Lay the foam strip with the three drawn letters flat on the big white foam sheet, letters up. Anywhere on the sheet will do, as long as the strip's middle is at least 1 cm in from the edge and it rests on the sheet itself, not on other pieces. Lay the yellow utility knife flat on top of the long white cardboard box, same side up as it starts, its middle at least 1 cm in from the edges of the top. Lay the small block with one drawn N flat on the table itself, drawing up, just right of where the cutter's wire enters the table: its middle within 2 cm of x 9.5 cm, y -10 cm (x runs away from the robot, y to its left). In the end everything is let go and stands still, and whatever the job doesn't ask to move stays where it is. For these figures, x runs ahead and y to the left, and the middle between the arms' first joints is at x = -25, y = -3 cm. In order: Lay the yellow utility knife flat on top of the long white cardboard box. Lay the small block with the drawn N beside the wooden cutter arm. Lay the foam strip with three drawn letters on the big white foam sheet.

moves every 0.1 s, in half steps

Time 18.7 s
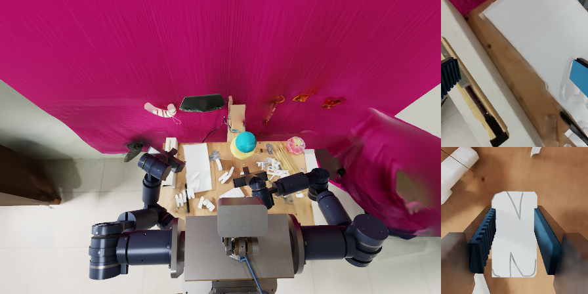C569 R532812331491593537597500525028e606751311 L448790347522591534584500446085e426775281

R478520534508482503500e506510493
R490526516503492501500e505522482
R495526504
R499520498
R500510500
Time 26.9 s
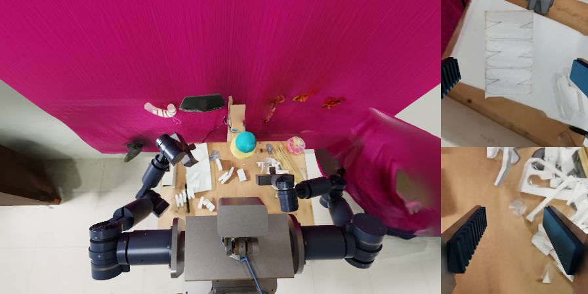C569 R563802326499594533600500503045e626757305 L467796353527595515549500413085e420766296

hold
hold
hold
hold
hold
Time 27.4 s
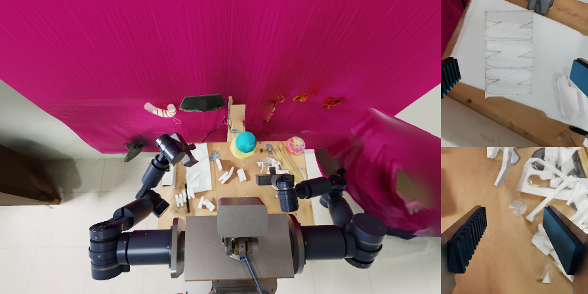C569 R563802326499594533600500503045e626757305 L467796353527595515549500413085e420766296

hold
hold
hold
hold
hold
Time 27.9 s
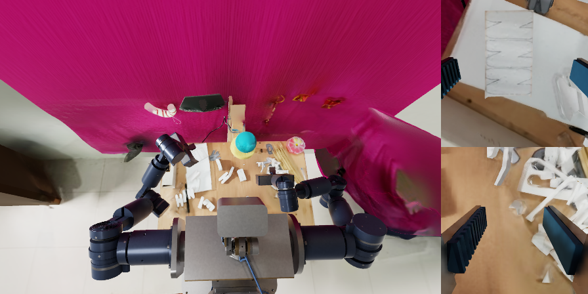C569 R563802326499594533600500502045e626757305 L467796353527595515549500413085e420766296

hold
hold
hold
hold
hold
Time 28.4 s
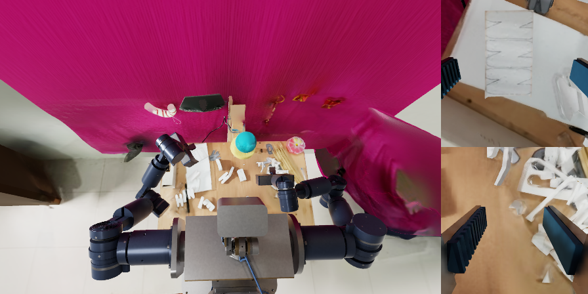C569 R563802326499594533600500502045e626757305 L467796353527595515549500413085e420766296

done
